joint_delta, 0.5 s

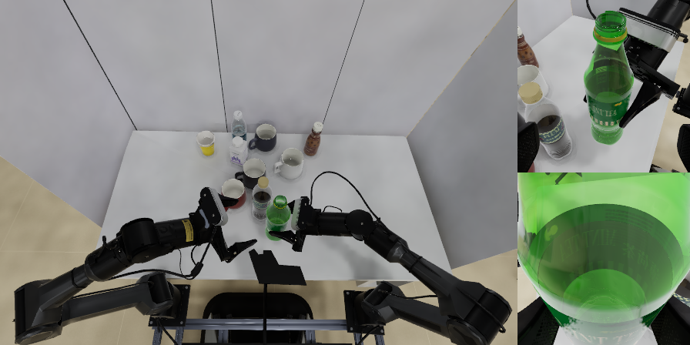R joints 42 66 -44 67 35 -84, 172 -11 222, 18 86 -47, 98 -20 1, 60. L joints -64 48 -61 0 49 3, 129 79 328, 39 -76 -52, -89 -45 -1, 100. Camera -90 47 921, 51 -1 -86, 3 -100 3

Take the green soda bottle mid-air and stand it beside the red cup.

R504496492511513505459 L494507493499490496500
